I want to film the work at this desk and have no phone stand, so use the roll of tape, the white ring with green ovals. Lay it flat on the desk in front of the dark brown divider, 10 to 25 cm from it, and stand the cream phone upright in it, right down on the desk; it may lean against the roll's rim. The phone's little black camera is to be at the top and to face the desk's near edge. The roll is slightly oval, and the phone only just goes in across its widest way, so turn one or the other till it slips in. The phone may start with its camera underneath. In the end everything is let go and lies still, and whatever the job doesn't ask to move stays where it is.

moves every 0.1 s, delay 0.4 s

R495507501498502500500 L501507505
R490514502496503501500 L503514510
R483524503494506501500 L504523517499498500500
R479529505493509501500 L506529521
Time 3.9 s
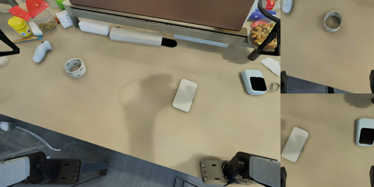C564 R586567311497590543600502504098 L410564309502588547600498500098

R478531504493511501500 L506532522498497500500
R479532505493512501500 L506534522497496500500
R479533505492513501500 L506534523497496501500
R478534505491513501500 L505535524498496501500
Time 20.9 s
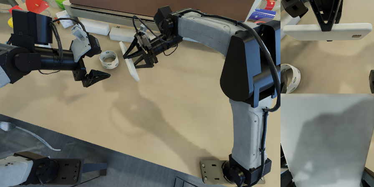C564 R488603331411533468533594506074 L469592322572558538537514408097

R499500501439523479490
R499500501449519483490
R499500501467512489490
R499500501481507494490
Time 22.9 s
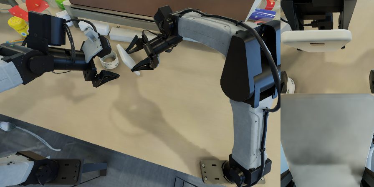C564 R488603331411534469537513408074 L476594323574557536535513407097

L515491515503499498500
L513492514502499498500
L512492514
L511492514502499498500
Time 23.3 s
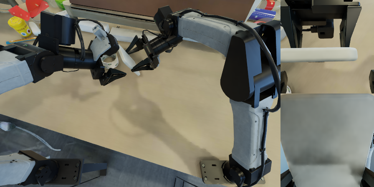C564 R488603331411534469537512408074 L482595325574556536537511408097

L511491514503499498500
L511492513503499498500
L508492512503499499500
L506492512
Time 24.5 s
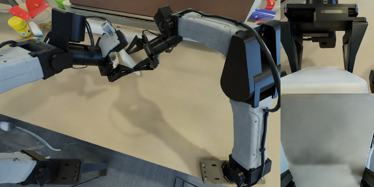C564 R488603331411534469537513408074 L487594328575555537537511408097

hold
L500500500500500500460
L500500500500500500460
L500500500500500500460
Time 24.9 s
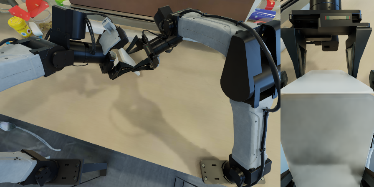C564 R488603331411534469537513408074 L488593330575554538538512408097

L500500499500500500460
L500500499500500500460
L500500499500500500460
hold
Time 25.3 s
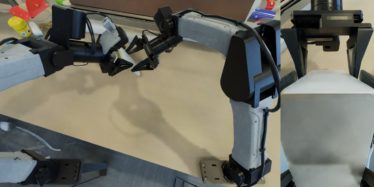C564 R488603331411534469537513408074 L488593330575554538538512408074

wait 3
R499500500500500500525
R499500500500500500525
R500500500499500499520
R501504501
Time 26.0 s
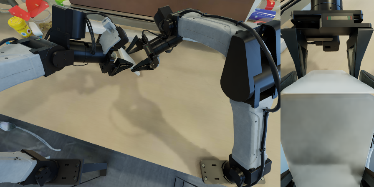C564 R488603331411534469537513408074 L488593330575554538538512408074

R500506502
R500505502
R506503505
R513501507
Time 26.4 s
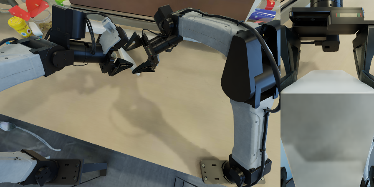C564 R488601331411532469537514408097 L488593330575554538538512408074

R523496511504500499500 L499500500
R534497517506501499500 L499500501499499500490
R531502518507501500500
R531505517510501498500 L496500506499495502490
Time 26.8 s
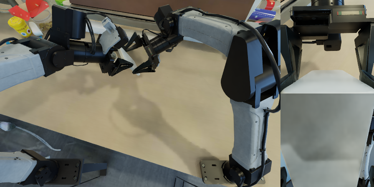C564 R488601330411532468537511408097 L488593330575554538538513408074

R532505513511501496500 L493500510498492503490
R533502511512501495500 L492499514498490503490
R537495511515503495500 L490495520498487504490
R538487509518503494500 L489492525498484504490
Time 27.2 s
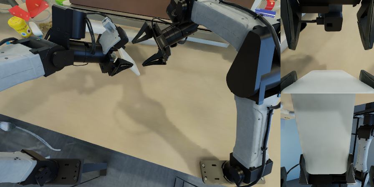C564 R497593333410533470535513407097 L488593330575554538538513408074

R537481505518503494500 L488490528499483504490
R534483502516503493500 L485490532498479506490
R531489502514503493500 L481491535497476507490
R522500500508502494500 L479491538497474508490
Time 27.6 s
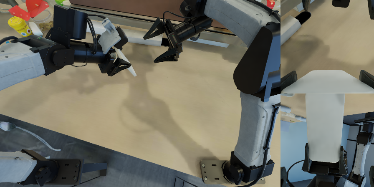C564 R508593336411538476533519408097 L485595332569559541544511411074

R514506499503501495500 L478491539498473508490
R506510498500500497500 L477490539498472508490
R504511498 L476491539498472509490
R504510498 L476490539498471509490
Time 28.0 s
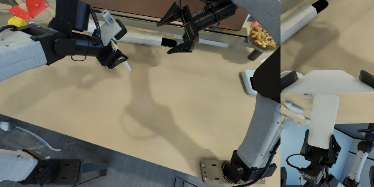C564 R518583339411545489530536411097 L481595339556566549558510419074

R504508498 L476490539499471509490
R503506499 L481490529502478506490
R502504500 L482490526502480506490
R501502499 L483491523501482506490
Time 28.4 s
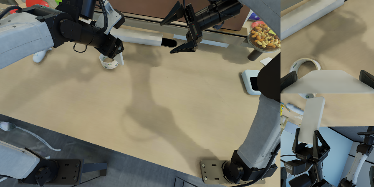C564 R521583339412547491530538412097 L475595348536575555575512435074

L484491526501482506490
L486492520502486504490
L487494517503487504490
L487495515502488504490
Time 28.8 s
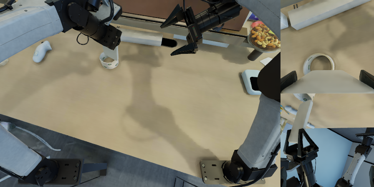C564 R522585338413548490530537412097 L469595356515580557586517453074

L487496516502489504490
L488497515502489504490
L489496513502491503490
L489497511503492503490
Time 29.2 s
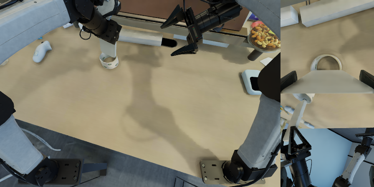C564 R522585338413548490530537412097 L467595361506582557590520462074

L490499510503493502490
L491499508503494502490
L492499508502495502490
L493498507502496502490
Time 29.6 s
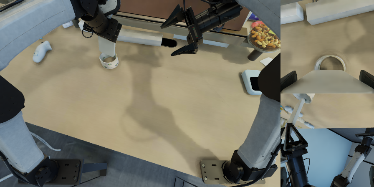C564 R522585338413548490530537412097 L466596363500583556592522468074

L493498507502496502490
L493497507502496502490
L493496506502496502490
L494496505502497502490
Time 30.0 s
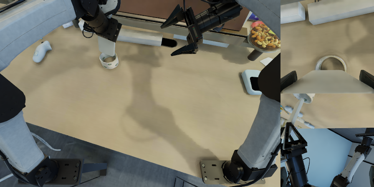C564 R522585338413548490530537412097 L465596363499583556593522469074

L495496503502498502490
L497497502
L498498502
hold
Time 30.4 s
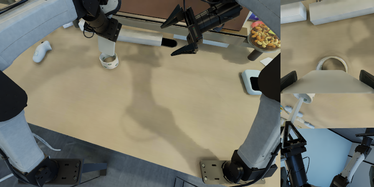C564 R522585338413548490530537412097 L465597364497582557593523471074

hold
hold
hold
hold
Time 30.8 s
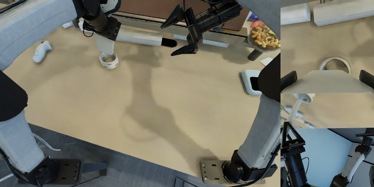C564 R522585338413548490530537412097 L464596365495581558593525473074

L500503499
L500504498500500502490
L500507496500500504490
L500510495501500506490
L500512494501500506490
L501515492499500506490
L503514491499501506490
L503512492499501505490
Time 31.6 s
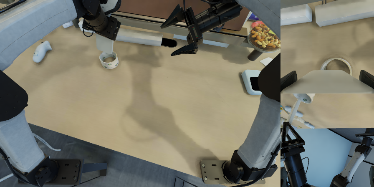C564 R522585338413548490530537412097 L463595365494581559593526473074

L503515492499501504490
L503516493499501503490
L503515493498501503490
L506513492498501502490
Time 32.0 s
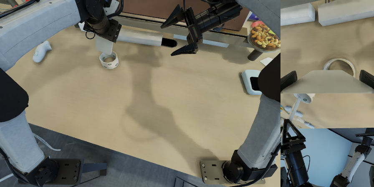C564 R522585338413548490530537412097 L463597365490579560592530475074

L508512492
L508512492
L509512491
L509512492497501500490
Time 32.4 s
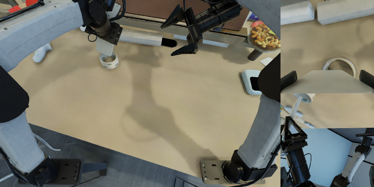C564 R522585338413548490530537412097 L463599365488579560591532476074

L504512493497501496490
L500512495496501493490
L498512494495501491490
L495508495494501489490
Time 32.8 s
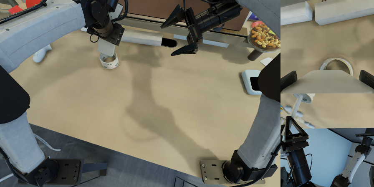C564 R522585338413548490530537412097 L465599364489579561591532475074

L492505496495500490490
L492503496496501489490
L494503495496501489490
L496501493497502489490
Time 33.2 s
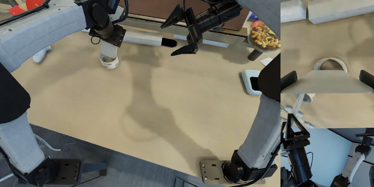C564 R522585338413548490530537412097 L467602364493580559592528474074

L495498494498501489490
L495496493498501488490
L496493493498502488490
L496491493499502488490
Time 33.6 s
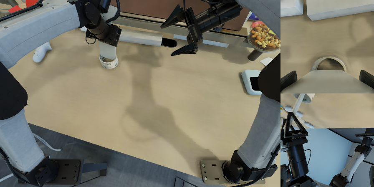C564 R522585338413548490530537412097 L464605365500583555595518474074

L497491493499502488490
L498490492500502490490
L500492492500502491490
L500494491501502493490
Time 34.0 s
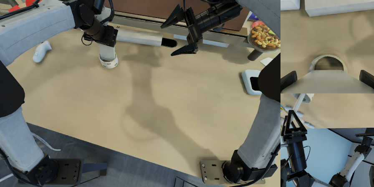C564 R522585338413548490530537412097 L461608365506585552596509474074

L501494491501501494490
L501495491501501495490
L501495492501501495490
L501494492501501495490
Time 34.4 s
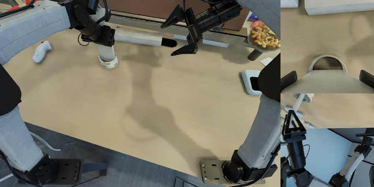C564 R522585338413548490530537412097 L460609366511585551597503474074

L501495492501501496490
L501496492501501496490
L501497492501502496490
L501499491501502497490
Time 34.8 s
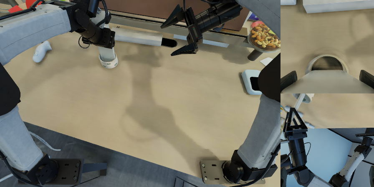C564 R522585338413548490530537412097 L460611365512585551597502474074

L501502491500502497490
L501504490499502497490
L501507490499502498490
L501510489
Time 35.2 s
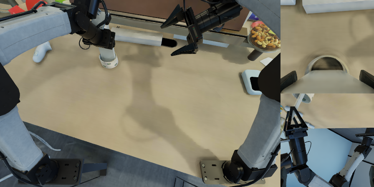C564 R522585338413548490530537412097 L460612366512584552597502474074

L501510489498502498490
L500510488497502499490
L500511488496502499490
L500511488496502499490
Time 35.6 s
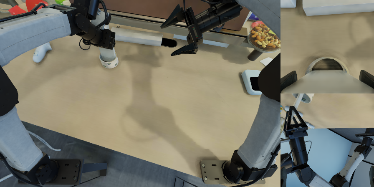C564 R522585338413548490530537412097 L460612366513583554597501474074

L501511488496502499490
L501511488496502499490
L500510489496502499490
L501510490496501499490
L501510492496501499490
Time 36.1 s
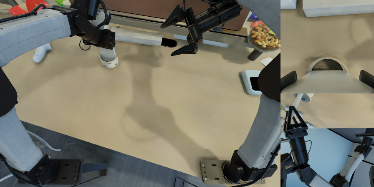C564 R522585338413548490530537412097 L460612366513582555597501474074

L501509493496501500490
L501509495497501500490
L502508496
L502508496
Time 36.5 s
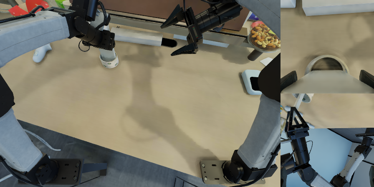C564 R522585338413548490530537412097 L460612365514582555597501474074

L502508497
L502508497
L502508497498501500525
L502508497498501500525
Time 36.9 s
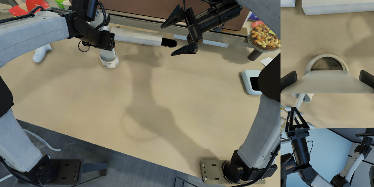C564 R522585338413548490530537412097 L460612365515582555597500474074

L502507497498501500520
L502495507
L501493508503499500500
L501493508503499500500
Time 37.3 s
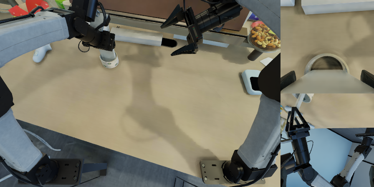C564 R522585338413548490530537412097 L460612365515582555597500474077

L498487502504499500500
L495481497506499500500
L492476485505499500500
L490472474504499500500
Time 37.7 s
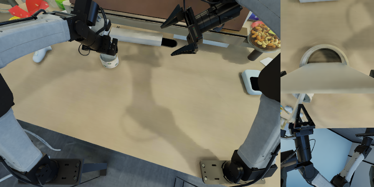C564 R522585338413548490530537412097 L460616361516585550596498473097

L489469473504499500500
L491475481503499500500
L491475479
L490473475
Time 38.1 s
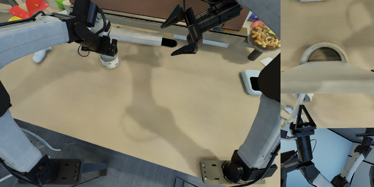C564 R522585338413548490530537412097 L459615360516585551596498473097

L491472478
L493472486504499500500
L494482491503499500500
L495490493
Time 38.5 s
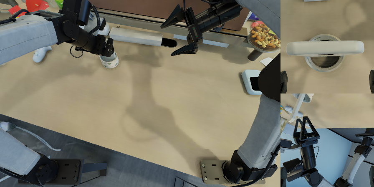C564 R522585338413548490530537412097 L457609353516584551596498473097

L495493493
L496493493
L496493493
L495492494
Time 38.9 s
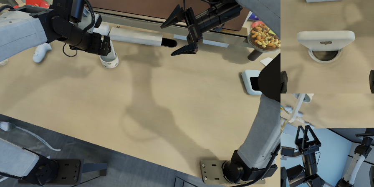C564 R522585338413548490530537412097 L456603350517583553596498473097

L496493496
L497495498
L498499498
L499501499
hold
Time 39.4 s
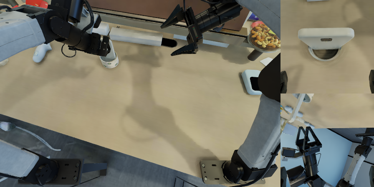C564 R522585338413548490530537412097 L456603349516583553596498473097

hold
hold
hold
hold
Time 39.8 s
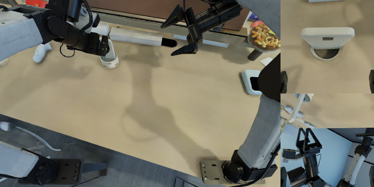C564 R522585338413548490530537412097 L455601349516583554596499473097

hold
hold
hold
hold
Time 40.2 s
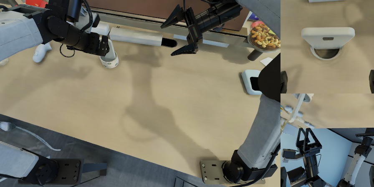C564 R522585338413548490530537412097 L455601349516583554596499474097

hold
hold
hold
hold
